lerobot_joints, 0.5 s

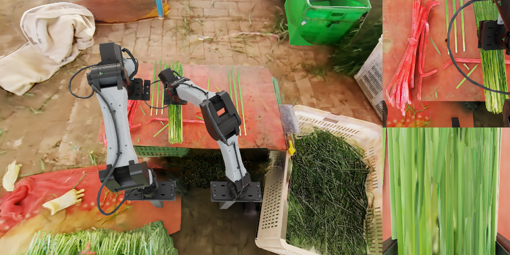R joints 36 122 94 -37 10 32, 425 91 61, 43 10 -90, 6 -100 -8, 60. L joints 12 76 98 -83 6 12, 274 222 314, 49 1 -87, -1 -100 -1, 98. Camera -191 20 921, 47 -1 -88, 1 -100 1
{"right_j1.pos": 35.9, "right_j2.pos": 122.3, "right_j3.pos": 93.5, "right_j4.pos": -36.8, "right_j5.pos": 10.3, "right_j6.pos": 31.6, "right_grip.pos": 61, "left_j1.pos": 11.9, "left_j2.pos": 75.9, "left_j3.pos": 97.9, "left_j4.pos": -83.2, "left_j5.pos": 5.6, "left_j6.pos": 11.5, "left_grip.pos": 100}

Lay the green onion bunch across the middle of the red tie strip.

{"right_j1.pos": 36.5, "right_j2.pos": 125.8, "right_j3.pos": 91.9, "right_j4.pos": -36.7, "right_j5.pos": 14.0, "right_j6.pos": 32.7, "right_grip.pos": 19, "left_j1.pos": 11.9, "left_j2.pos": 75.9, "left_j3.pos": 97.9, "left_j4.pos": -83.2, "left_j5.pos": 5.6, "left_j6.pos": 11.5, "left_grip.pos": 100}
